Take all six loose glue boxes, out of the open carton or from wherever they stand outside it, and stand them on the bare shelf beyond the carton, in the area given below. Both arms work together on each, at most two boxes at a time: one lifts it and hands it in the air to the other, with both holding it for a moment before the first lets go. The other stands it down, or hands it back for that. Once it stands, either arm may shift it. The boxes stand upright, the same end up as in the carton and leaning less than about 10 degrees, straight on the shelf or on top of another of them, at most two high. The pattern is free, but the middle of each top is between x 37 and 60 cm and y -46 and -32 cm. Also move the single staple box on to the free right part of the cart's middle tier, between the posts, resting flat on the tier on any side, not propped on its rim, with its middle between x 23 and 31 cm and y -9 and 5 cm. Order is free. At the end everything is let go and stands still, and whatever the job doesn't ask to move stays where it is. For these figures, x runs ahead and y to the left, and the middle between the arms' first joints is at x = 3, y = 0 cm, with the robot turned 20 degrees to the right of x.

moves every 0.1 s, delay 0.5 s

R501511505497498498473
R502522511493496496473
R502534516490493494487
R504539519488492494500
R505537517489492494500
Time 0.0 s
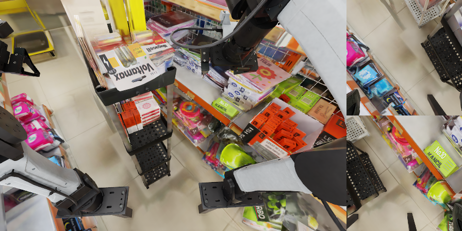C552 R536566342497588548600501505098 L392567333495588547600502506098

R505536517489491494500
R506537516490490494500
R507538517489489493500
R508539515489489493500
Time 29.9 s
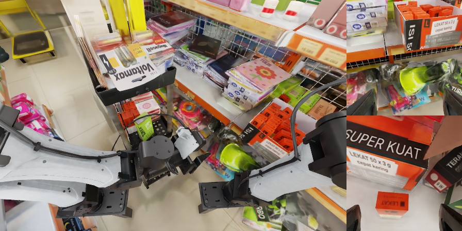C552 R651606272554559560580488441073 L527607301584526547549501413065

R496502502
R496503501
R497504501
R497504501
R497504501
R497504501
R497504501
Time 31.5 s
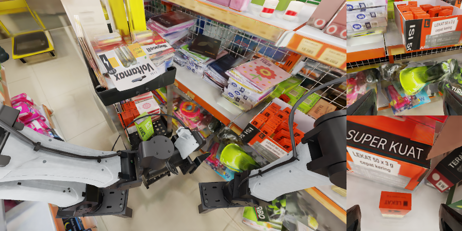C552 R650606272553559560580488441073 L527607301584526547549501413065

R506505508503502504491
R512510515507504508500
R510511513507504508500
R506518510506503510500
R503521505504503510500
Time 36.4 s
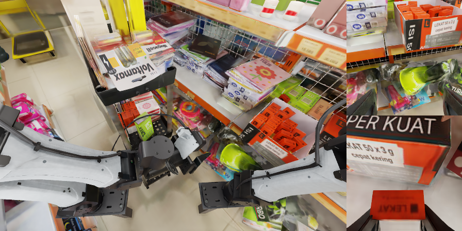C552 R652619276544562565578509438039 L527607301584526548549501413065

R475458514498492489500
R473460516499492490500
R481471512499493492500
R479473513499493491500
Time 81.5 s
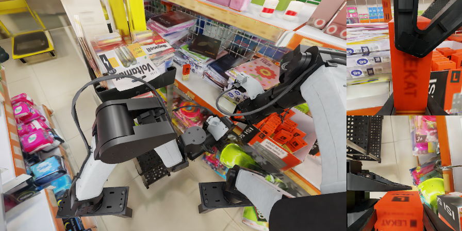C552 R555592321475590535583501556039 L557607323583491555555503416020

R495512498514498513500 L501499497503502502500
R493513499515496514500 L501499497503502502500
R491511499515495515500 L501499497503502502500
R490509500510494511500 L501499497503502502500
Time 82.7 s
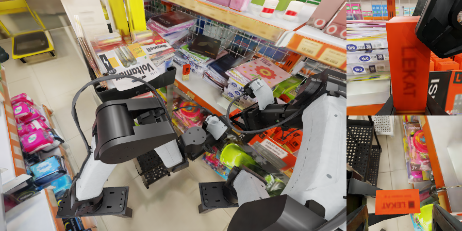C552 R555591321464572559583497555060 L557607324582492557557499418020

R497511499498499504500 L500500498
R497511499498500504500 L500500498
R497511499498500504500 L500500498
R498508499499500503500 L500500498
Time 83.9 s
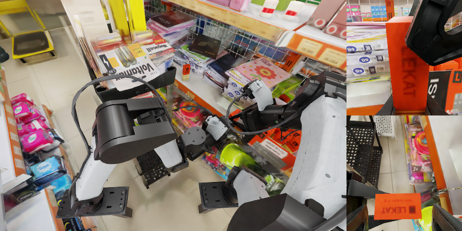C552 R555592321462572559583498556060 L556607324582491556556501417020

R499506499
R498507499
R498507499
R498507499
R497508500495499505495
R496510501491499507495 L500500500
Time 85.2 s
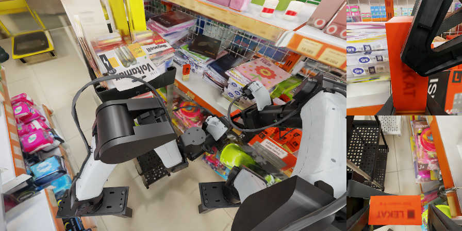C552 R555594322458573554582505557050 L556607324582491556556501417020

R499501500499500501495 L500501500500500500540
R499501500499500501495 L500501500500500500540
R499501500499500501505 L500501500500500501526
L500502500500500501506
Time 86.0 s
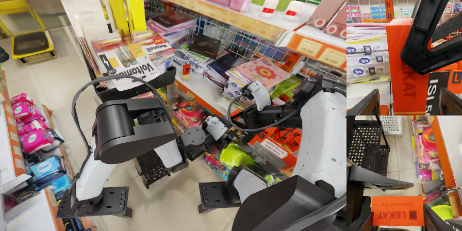C552 R554594322458573554582506557040 L556606324582491556556501417061

R505501509498502500500 L488502491497501504500
R509503519498504500500 L476503481495502508500
R511502519498504499500 L477496483496502505500
R507502521497508498500 L478488481496502503500
R504502526497510497500 L476495476494503506500
R502502526496511497500 L475496474494503506500
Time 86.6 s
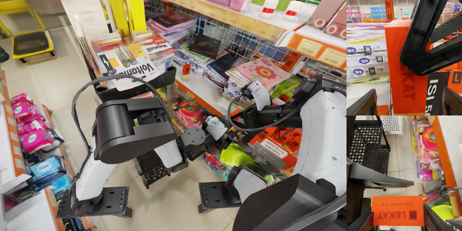C552 R554595322457573553582507557040 L556607323582492556556501417065

R501507527493515499500 L474492474494503504500
R501509531493518498500 L471495474493502506500
R502510529493519499500 L473496476493502505500
R503512531492522499500 L476493478494502503500
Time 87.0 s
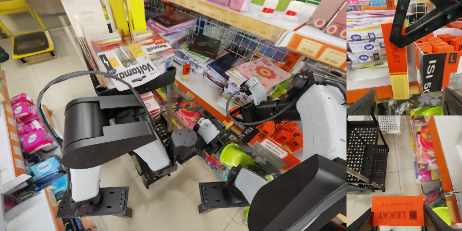C552 R556597329458574553583507555040 L547609319583504555555504417065

R503513535493523499500 L477497480493501504500
R502512537494524498500 L477498480493501504500
R504509539496525498500 L486495487495500501500
R505505543497525497500 L494496495497499498500
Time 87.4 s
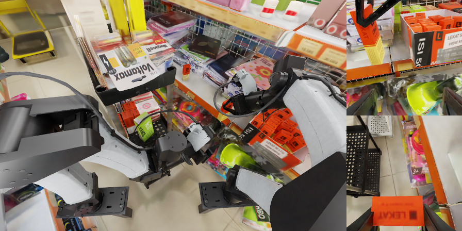C552 R553599340464576554587507548040 L536609310584517552552505414065

R506501546499525497500 L499501499498498499500
R504500547500525497500 L499503499
R503499547501526497500
R503498544502525497500 L499502501
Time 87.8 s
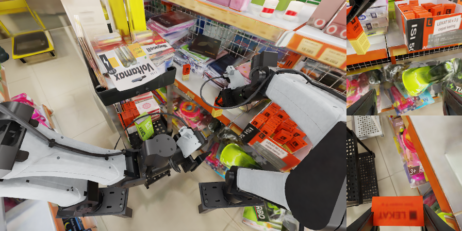C552 R550605351473580553594510533040 L528608303584525548549503413065

R503498545504526497500 L499502501
R502498546505527497500 L499502501
R502497541505524497500 L499502501498498500500
R507495543506524497500 L499502501498498500500
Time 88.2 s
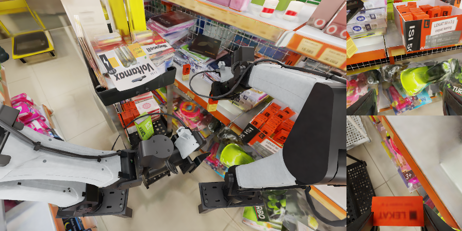C552 R547609364484583553599510514040 L527607302585525547548503412065

R511491547507525496500 L499501501498498499500
R512490545508523496500 L499501501498498499500
R515489544508523495500 L499502501
R518489544508522494500 L499502501
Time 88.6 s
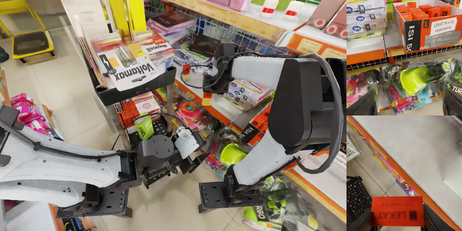C552 R543613376496584554599509494040 L528607301585525547548503412065

R520488546509522494500 L499501501
R523491544508521493500 L499501502
R523492542508520493500
R522492535507518493500
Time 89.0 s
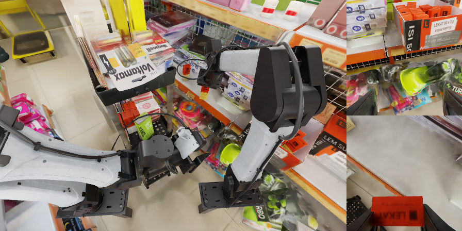C552 R543615389508583555596508475040 L527607301585525547548503412065

R521494528506515494500
R520496523506513494500
R517495517505510495500
R515499512504508495500
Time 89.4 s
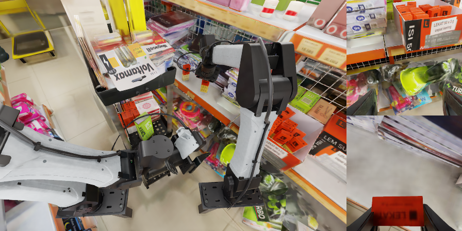C552 R546615403521579557591506458040 L527607301585525547548502412065

R514501510504507495500
R513502510504506495500
R512499508504506496500
R511499506503505496500
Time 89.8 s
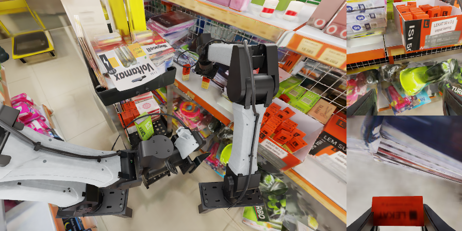C552 R548616411529577557586505449040 L527607301585525547548501412065

R511502505503504496500
R511505505502504496500
R511509502501504496500
R511511501500504496500
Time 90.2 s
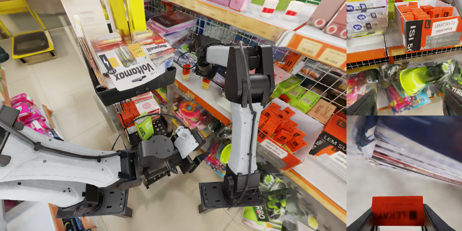C552 R549619413532576556584505446040 L527607302584525548549500413065

R511510500500504496500
R511509498499504496500
R511509498499504496500
R511509497498504496500
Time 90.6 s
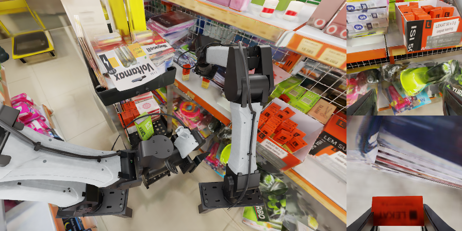C552 R549619414532575558584507446040 L527607302584525548550500413065

R512509497498504496500
R512509498499504496500
R511509498498503496500
R511509497498503496500
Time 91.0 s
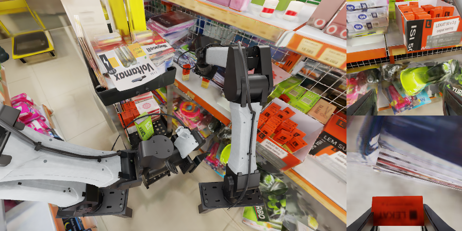C552 R549619415532574559583507445040 L527607302584525548550500413065

R510509498498503496500
R510509498498503496500
R510509498498503496500
R510509498498503496500
R511509498498503496500
R509509498498503496500
R508509498499502497500
R506508498499502497500
R506509498498502498500
R506509497498501498500
R505508497498501498500
R506509497498501498500
R506508497498501498500
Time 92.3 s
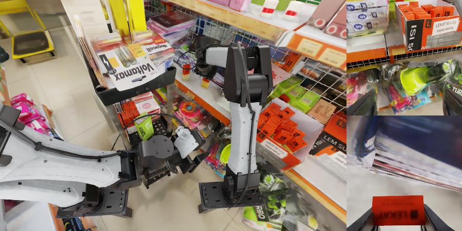C552 R550619415534573559583506444039 L527607302584525548550501413065

R505508497498501498500
R505508497498501498500
R506508497498501498500
R505508497498501498500
R503504498499501499524
R500500499500500500524
R500499500500500500512
R501498500
R497486495
R494475489
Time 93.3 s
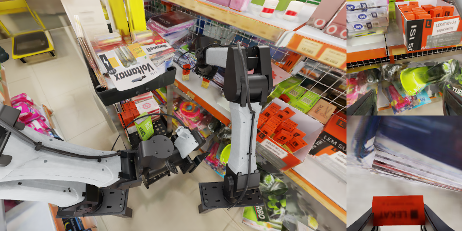C552 R550619415535573559583506444044 L527607302584525548550501413065

R487460479503504500500
R479443470507506500500
R487439464509510500500
R503446462509515500500
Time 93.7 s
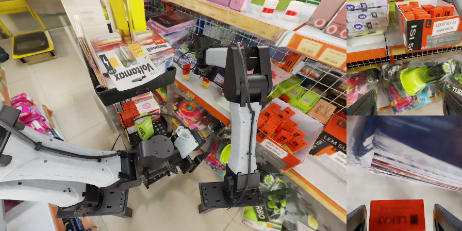C552 R550620414535574558583505444062 L527607302584525548550501413065

R517462461507518500500
R527474462505520499500
R531478464504520499500
R533476466505520500500
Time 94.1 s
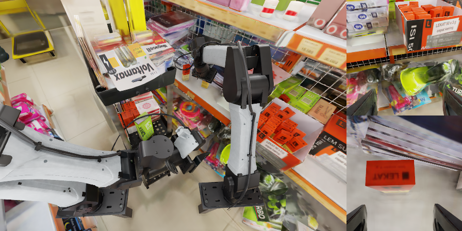C552 R546617406536577552582500442062 L527607302584525548550501413065

R535475466505521500500
R536475464505522500500
R531477469506520500500
R529478467506521500500
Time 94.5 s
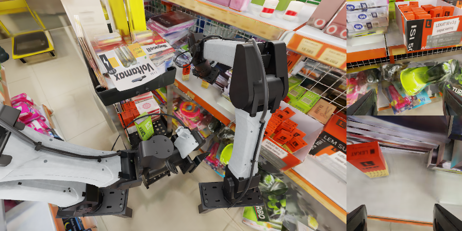C552 R548610393544577546573499431062 L527607302584525548550501413065

R529479464506522500500
R525479469507520500500
R525478469508521499500
R526477466508522499500
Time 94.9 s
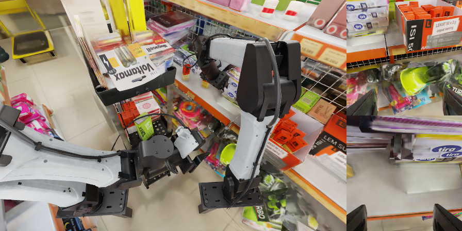C552 R557608381552578534559495419062 L527607302584525548550501413065

R524479469508520499500
R525477469509520499500
R526477466509521498500
R525478468509519498500
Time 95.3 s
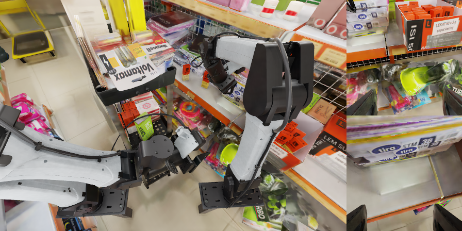C552 R563606371558579522542495410062 L527607302584525548550501413065

R526477469511519497500
R528478466511519496500
R527479467510518496500
R530481467511518494500
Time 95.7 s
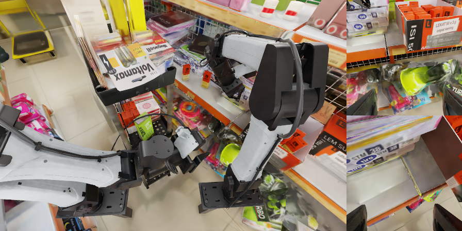C552 R569604361561579511524495403062 L527607302584525548550501413065

R531484466511518493500
R531485467510517492500
R533486468511515491500
R535489467511513489500
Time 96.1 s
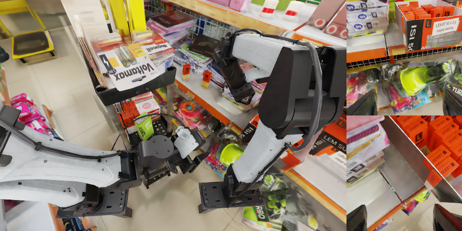C552 R576600351563578503506499400062 L527607302584525548550501413065

R537490465511513488500
R536490464511510489500
R536489463511507489500
R535489461509504490500
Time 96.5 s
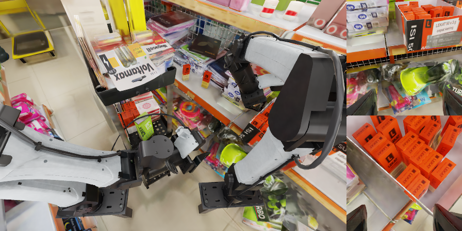C552 R584598341566575497488506401062 L527607302584525548550501413065

R523489471504501492500
R521490470503499494500
R523491468506499496500
R525490461508499497500
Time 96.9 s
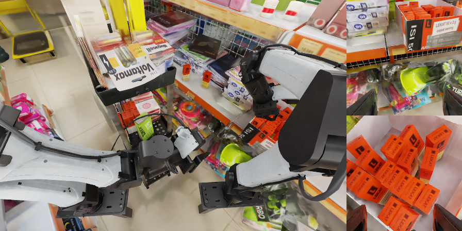C552 R595599331571570496475520405062 L527607302584525548550501413065

R515492473504497498500
R509505485501499505500
R509515493503503511500
R506519501502506512500
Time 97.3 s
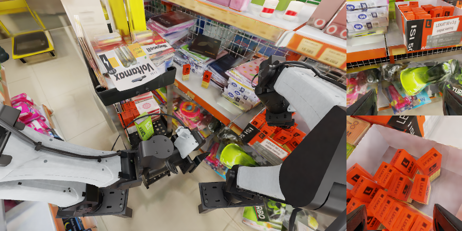C552 R604597322575566501472533410062 L527607302584525548550501413065

R501515509501505511500
R498509513501505508500
R500499514504506504500
R501493511505505501500
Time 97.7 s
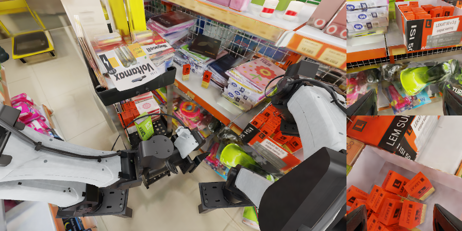C552 R610597313575566502468539413062 L527607302584525548550501413065

R502493510504504501500
R502493510502503501500
R502495510501502501500
R502495510501502501500
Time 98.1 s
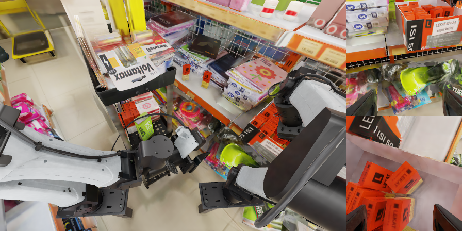C552 R610605313564576494458528414062 L527607302584525548550501413065

R502494510501502500500
R503492509
R503490507503500498500
R503488505504500497500
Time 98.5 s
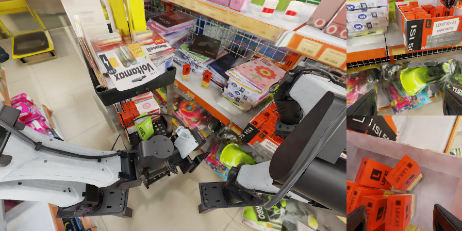C552 R610607315561579490454525415062 L527607302584525548550501413065

R503488505504500497500
R502488505504500497500
R502488504503500498500
R502488504503500498500
